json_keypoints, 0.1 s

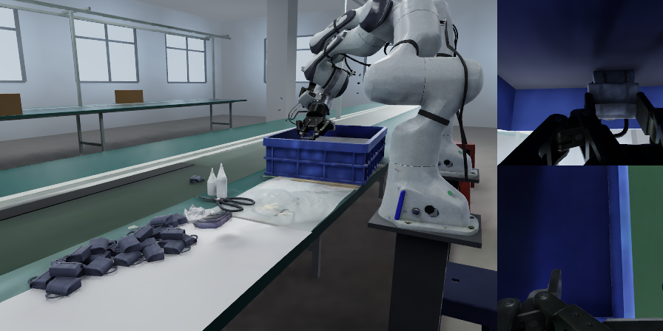R 545 -401 225, -4 46 -89, 100 9 0, 88. L 411 -22 131, -6 78 -62, -100 -7 1, 40. Camera -114 1270 335, 51 -83 -22, -85 -52 0
{"right": {"points": [549.5, -455.9, 331.0, 490.8, -405.4, 224.5, 598.8, -395.7, 224.7]}, "left": {"points": [419.2, -116.1, 205.2, 381.6, -24.2, 131.5, 441.2, -19.8, 130.8]}}

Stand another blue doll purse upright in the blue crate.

{"right": {"points": [549.5, -455.7, 331.1, 490.9, -405.4, 224.4, 598.7, -395.7, 224.8]}, "left": {"points": [413.7, -119.4, 205.9, 395.0, -26.0, 132.2, 415.0, -24.2, 132.1]}}
